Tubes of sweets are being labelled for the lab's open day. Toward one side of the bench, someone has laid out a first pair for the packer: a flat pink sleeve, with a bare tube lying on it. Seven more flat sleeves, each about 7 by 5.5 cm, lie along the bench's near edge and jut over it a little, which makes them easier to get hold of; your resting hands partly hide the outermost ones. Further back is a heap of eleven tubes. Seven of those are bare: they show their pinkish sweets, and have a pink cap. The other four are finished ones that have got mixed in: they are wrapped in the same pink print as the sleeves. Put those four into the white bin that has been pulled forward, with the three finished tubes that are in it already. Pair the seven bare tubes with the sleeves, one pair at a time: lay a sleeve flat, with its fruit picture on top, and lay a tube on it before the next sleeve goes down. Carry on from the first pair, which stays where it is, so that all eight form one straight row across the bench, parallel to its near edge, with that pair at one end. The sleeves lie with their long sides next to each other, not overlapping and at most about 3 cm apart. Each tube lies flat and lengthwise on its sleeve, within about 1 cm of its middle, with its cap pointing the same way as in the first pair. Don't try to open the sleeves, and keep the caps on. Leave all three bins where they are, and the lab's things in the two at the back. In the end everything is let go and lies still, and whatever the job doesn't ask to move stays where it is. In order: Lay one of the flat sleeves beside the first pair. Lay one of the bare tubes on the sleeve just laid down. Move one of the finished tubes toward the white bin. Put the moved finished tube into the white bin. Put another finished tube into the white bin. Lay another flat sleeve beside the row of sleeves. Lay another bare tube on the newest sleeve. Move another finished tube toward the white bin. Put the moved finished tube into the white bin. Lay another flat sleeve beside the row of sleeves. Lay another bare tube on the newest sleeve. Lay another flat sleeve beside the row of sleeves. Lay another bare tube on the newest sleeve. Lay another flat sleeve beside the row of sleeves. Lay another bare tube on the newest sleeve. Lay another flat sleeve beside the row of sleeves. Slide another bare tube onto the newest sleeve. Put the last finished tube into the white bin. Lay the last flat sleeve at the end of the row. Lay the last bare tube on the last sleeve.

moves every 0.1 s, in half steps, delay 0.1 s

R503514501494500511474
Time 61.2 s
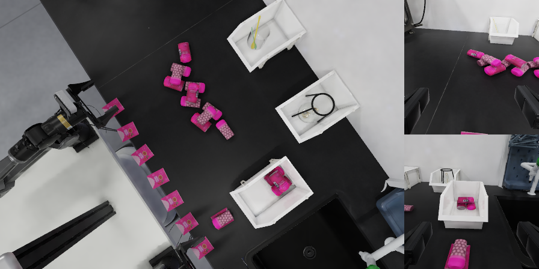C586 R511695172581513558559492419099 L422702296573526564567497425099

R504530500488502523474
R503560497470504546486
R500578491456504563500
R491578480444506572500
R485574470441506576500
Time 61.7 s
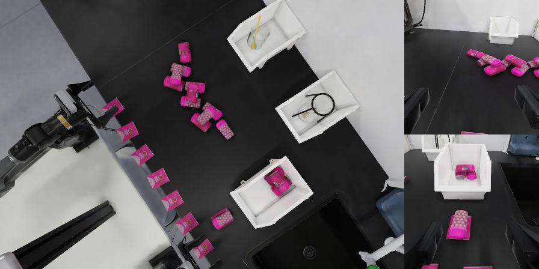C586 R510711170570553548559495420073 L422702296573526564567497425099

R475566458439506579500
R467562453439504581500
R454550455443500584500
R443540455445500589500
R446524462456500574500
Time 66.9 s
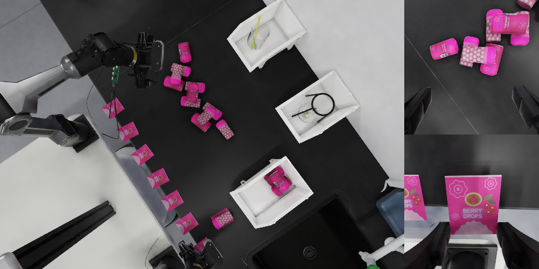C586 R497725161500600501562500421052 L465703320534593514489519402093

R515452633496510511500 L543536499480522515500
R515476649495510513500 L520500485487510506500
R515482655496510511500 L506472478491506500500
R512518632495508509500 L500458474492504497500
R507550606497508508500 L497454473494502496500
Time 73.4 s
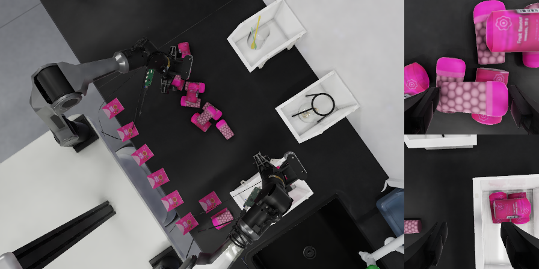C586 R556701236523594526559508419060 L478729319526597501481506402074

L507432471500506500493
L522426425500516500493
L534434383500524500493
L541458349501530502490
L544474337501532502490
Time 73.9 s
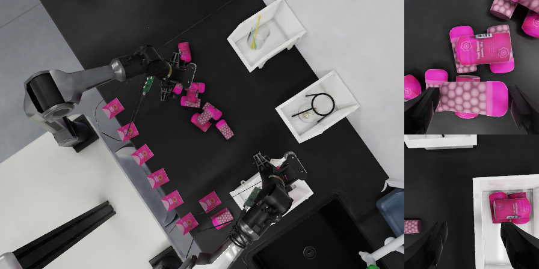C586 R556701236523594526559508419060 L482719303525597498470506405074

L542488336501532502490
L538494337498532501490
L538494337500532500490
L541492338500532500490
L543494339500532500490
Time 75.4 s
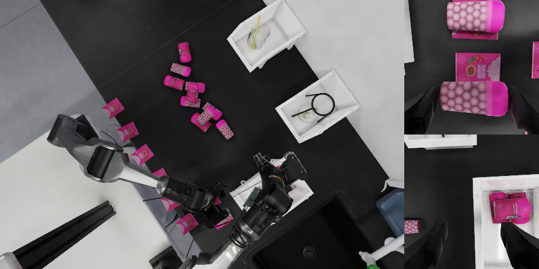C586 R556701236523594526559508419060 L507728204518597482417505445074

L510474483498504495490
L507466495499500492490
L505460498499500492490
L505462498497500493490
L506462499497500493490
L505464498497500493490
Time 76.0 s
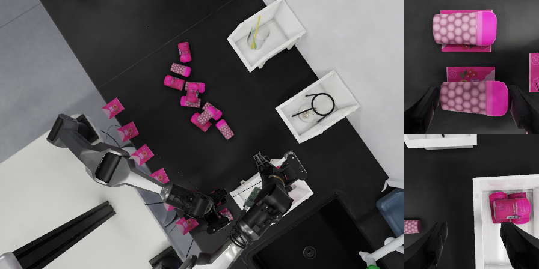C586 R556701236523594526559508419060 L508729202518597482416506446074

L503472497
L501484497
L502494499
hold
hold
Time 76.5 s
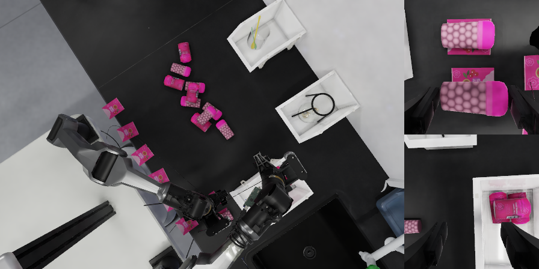C586 R556701236523594526559508419060 L509725202520596481416507446074

hold
L502510499503504501490
L504518498503508501490
L502528499503510503490
L500536500504510505490
L497534499502508504490
L497530499
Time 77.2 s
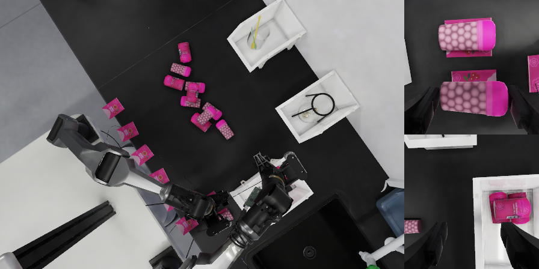C586 R556701236523594526559508419060 L509728202520596481414508449074

L497520499
L499516498
L497514499
L497514499
L497514499
L497514497
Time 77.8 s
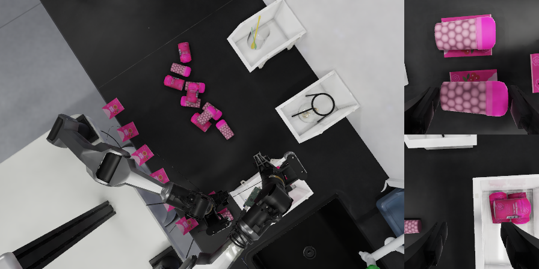C586 R556701236523594526559508419060 L509729202519596482413508451074

L497512499
L498508501
L500504500
hold
hold
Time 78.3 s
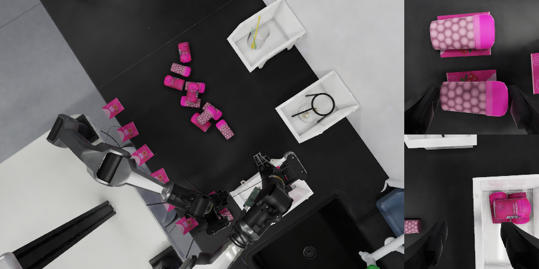C586 R556701236523594526559508419060 L509731201518596481413507451074

hold
hold
hold
L500498500500500500514
L500498500500500500511
L500486500500500500506
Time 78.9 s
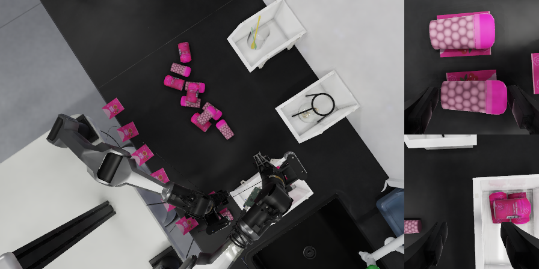C586 R556701236523594526559508419060 L509731201518597481413507451084

L500474500
L493460525499486503500
L487454549499472507500
L479458601499444513500
L471468639500424520500
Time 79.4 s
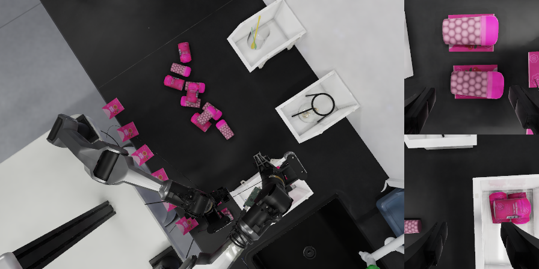C586 R556701236523594526559508419060 L509725205519596481418505443084

L468486667501408522500
L468498677503402521500
L468506677504400518500
L466508676505400517500
L465510675506400515500
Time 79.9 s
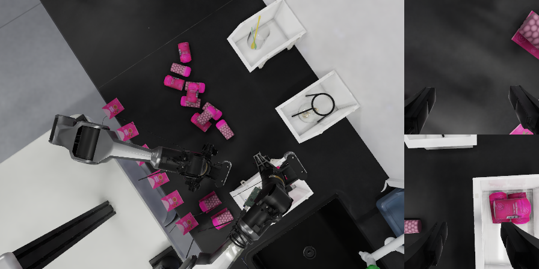C586 R556701236523594526559508419060 L502720242514599493476497403084

L463510675506400513500
L461512676507400510500
L460512679508400509500
L458514678510400507500
L456514679511400506500
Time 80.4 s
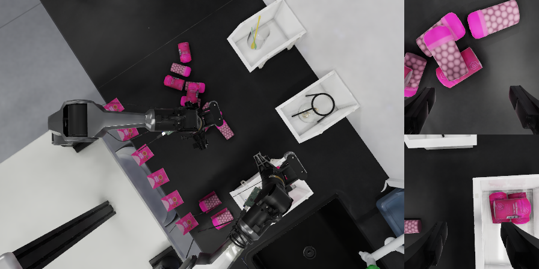C586 R556701236523594526559508419060 L498719274512599504540499408084

L453516678511402504500
L453516678512402503500
L455520677513402501500
L456524679514402498500
L455526677514402496500
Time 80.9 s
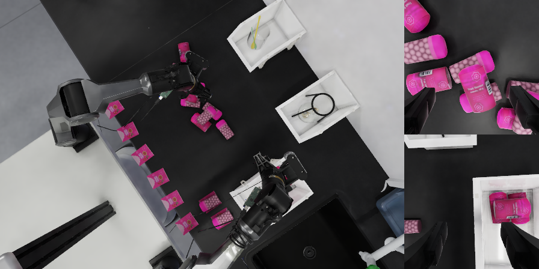C586 R556701236523594526559508419060 L490719314507598517593499463084

L455526677515404494500
L462524643514422496500
L467522608513440499500
L474518561508468503500
L482514528506486508500
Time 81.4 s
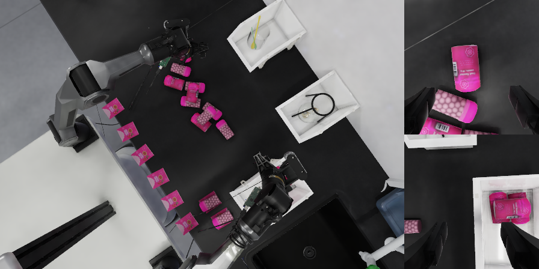C586 R556701236523594526559508419060 L486722339504597526599492513084

L485512511504496509500
L486510508505498511500
L484512507505500511500
L484512507505500511500
L486510504502500510500
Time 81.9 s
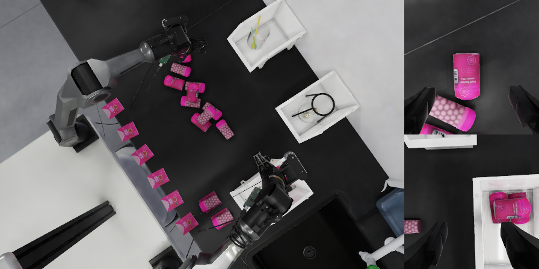C586 R556701236523594526559508419060 L485722342503596528598492517084

L489508500501500508500
L495506498
hold
hold
hold
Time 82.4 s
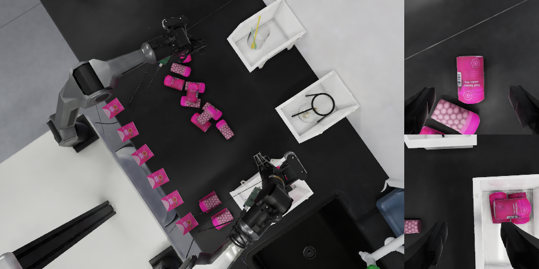C586 R556701236523594526559508419060 L484723342500596529599495516084

hold
L499512503498500501474
L498524505495500504474
L498538510493500505486
L499544512494500507500
L499540512495500504500
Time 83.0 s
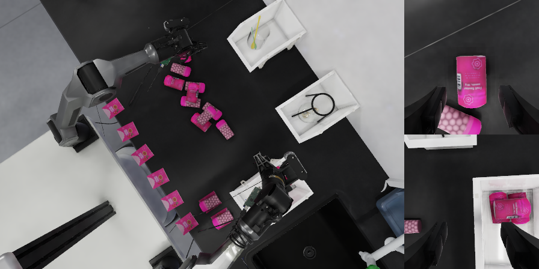C586 R556701236523594526559508419060 L484729343497596527599499517058

L500532509
L500520509
L502514510
L501508508
L501504506
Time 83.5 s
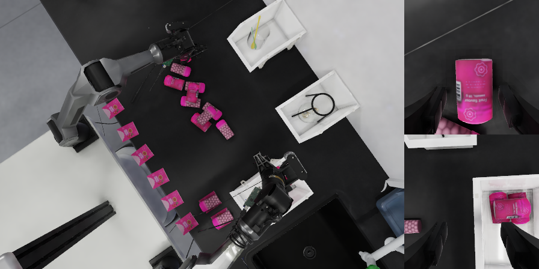C586 R556701236523594526559508419060 L483734343494597525599502517058

L500500504
hold
hold
hold
hold
hold
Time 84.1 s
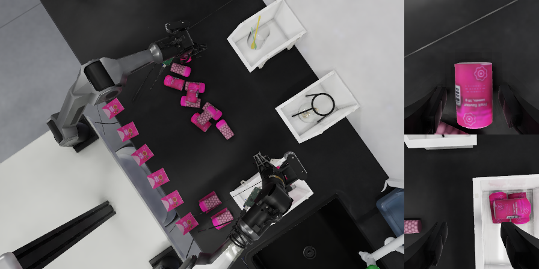C586 R556701236523594526559508419060 L483734344495597525599501517058

hold
hold
L502498499498500501493
L502498499498500501493
L500498500500500500486
L501500502500500500486
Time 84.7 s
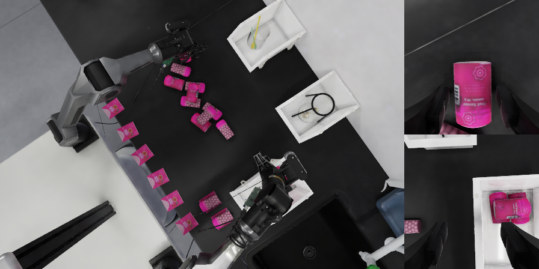C586 R556701236523594526559508419060 L484734344496597525599500516047

L501488502502500499486
L500476500502500499486
L501450493505502496493
L503424488506504493493
L511412445506512493493
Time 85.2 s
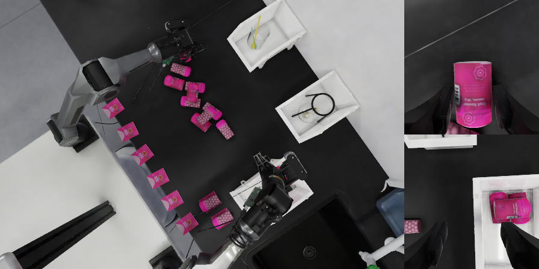C586 R556701236523594526559508419060 L484731344497597526599499516041

L517418399503522497490
L527444357499530498490
L532468338498534501490
L532486333498534501490
L532498333498532501490
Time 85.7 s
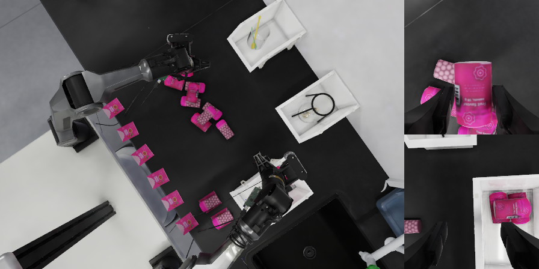C586 R556701236523594526559508419060 L488717318503596526600497496041

L534500337497530499490
L536502338499530498490
L534502337499530498490
L533502335499530498490
L531508336500530500490
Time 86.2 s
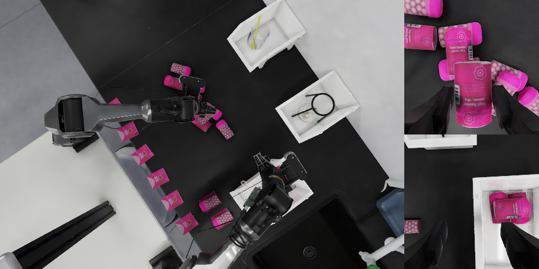C586 R556701236523594526559508419060 L495717283510597524596497473041

L530510339502530499490
L528536355501526502490
L525564371502522505490
L515580424503512507490
L510584463503506507490
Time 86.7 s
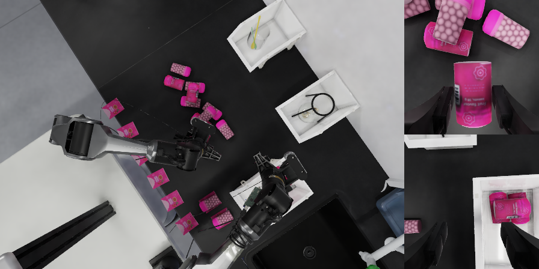C586 R556701236523594526559508419060 L500724254512597521589499455041

L507566490
L505550502
L502530504
L500516504
L500510504
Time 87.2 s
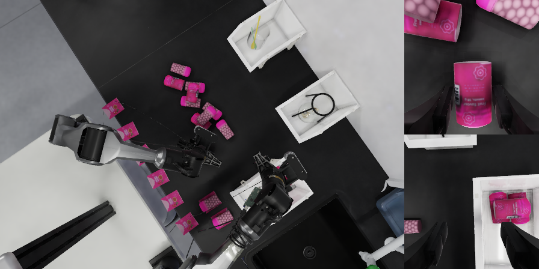C586 R556701236523594526559508419060 L501732252512597521589499454041

L500510504
L497510503
L497510503
L499508503
L499506503
hold
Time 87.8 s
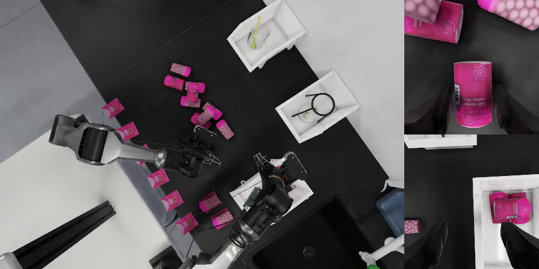C586 R556701236523594526559508419060 L501733253511597522589500454041

hold
hold
hold
L500500500501500502514
L500498500501500502512
L500486500500500500507
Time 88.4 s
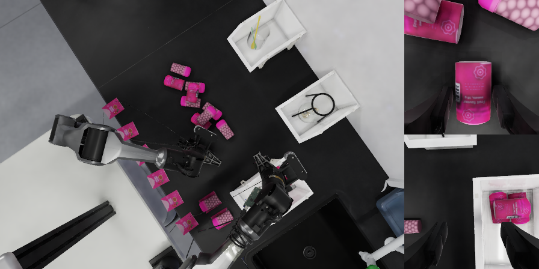C586 R556701236523594526559508419060 L501734253511597523589501454052

L502474499
L502446499499500494500
L500420500498502490500
R480498504497496499500 L485398522498500490500
R461496511496490500500 L471390543496500491500
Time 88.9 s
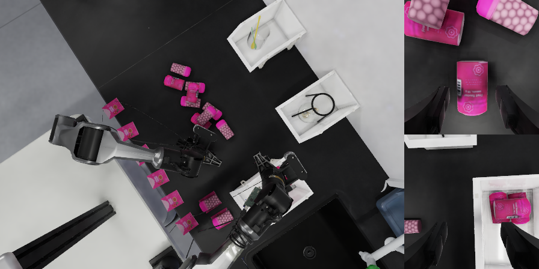C586 R556700236523594526559508419060 L501724253516596522589496455052

R416504523490480502500 L440422583496498500500
R374512536486470502500 L419458614492496508500
R350534541480462504500 L407486628491494510500
R344552542479460507500 L408494630490496511500
R345564539478460510500 L411494626489496509500
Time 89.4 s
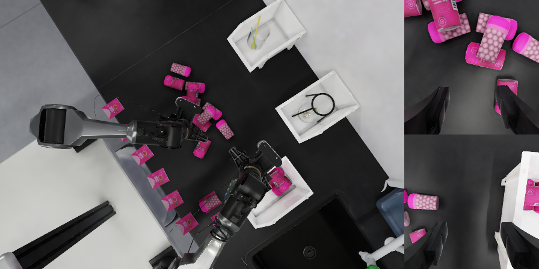C586 R533703243517596523574503433060 L485713277511597519591498459052

R348570538478460510500 L413494625489496509500
R354580535478462510500 L413496625489496509500
R359594533474464511500 L412498624489496509500
R394598522476472510500 L411506622487498510500
R425590513480480509500 L409512621485498511500
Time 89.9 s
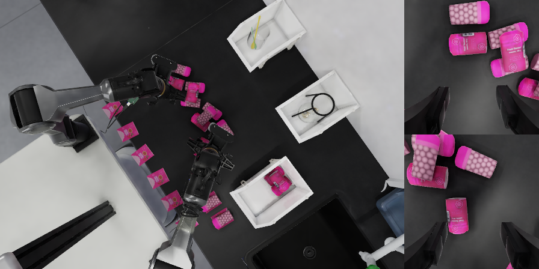C586 R505715251507599514589500454060 L467709306506599515593500464052

R461562502485490506500 L410526618483498512500
R481538495491496504500 L413538615483496512500
R490524491493498503500 L442554578484498509500
R490520491493500503500 L470564541487500506500
R489520490493500503500 L497548512490502502500
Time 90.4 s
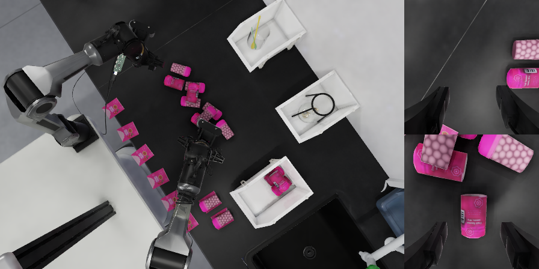C586 R501721253505599511591501458060 L450714327499600509594504467052

R491520489493500503500 L505532498491500500500
R491518489493500503500 L506522493493500499500
R492512492 L506518493493500499500
R496506495 L506516493493500499500
R498502496 L506516493493500499500
